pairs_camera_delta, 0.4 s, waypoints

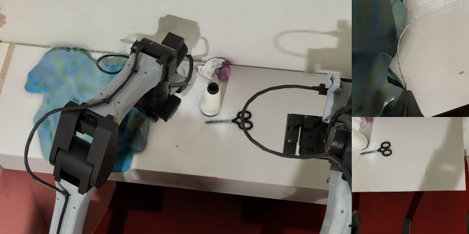R 254 32 775, 4 -5 100, 99 11 -4, 98. L -50 1 1067, -4 49 87, 84 49 -24, 1. Camera 1024, 0 -43 -90

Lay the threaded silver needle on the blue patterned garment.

R: position x=+0 y=+0 z=+0 | L: position x=+1 y=-16 z=-16 rotation rx=+3.1 ry=+1.6 rz=-0.2 grip=-1
